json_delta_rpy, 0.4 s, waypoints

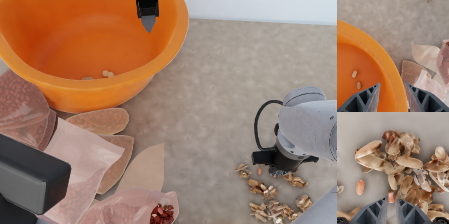R 455 -242 13, 0 0 -100, 45 -89 0, 6. L 470 90 353, 0 0 -100, -87 -49 0, 28. Camera 1 -166 856, 51 23 -83, 41 -91 0

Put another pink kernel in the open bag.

{"right": {"position": {"x": -0.2, "y": -0.6, "z": 50.5}, "grip": 0.00}, "left": {"position": {"x": 0.0, "y": 0.2, "z": 0.2}, "rotation": {"roll": 0.0, "pitch": -0.1, "yaw": 0.0}, "grip": 0.35}}
